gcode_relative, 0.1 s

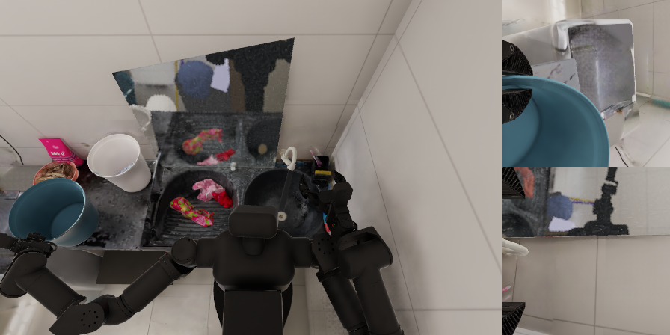R 266 -229 470, 95 14 -27, 14 -99 0, 105. L 70 902 252, 29 69 -67, 96 -26 14, 14. Camera -173 4 1275, 50 1 -87, 0 -100 0

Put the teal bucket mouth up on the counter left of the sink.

T2 G91 G1 X4.2 Y3.9 Z-10.6 A-0.1 B0.0 C0.7 S0.0
